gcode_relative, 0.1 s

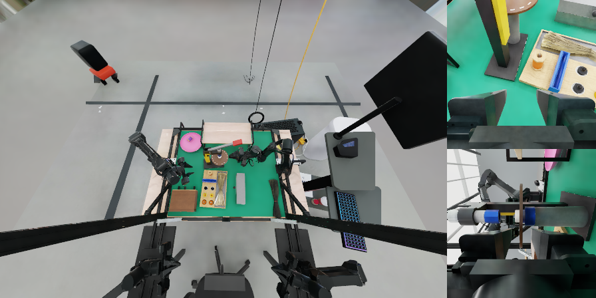R 57 -29 137, -10 99 0, 0 0 -100, 28. L -50 249 131, 24 -67 -71, -94 -33 -1, 41. Camera -281 18 1024, 41 0 -91, 1 -100 0

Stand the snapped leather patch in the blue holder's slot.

T1 G91 G1 X-0.6 Y8.1 Z0.1 A0.0 B0.0 C0.0 S26.3
T2 G91 G1 X0.0 Y0.0 Z0.0 A0.0 B0.0 C0.0 S42.4
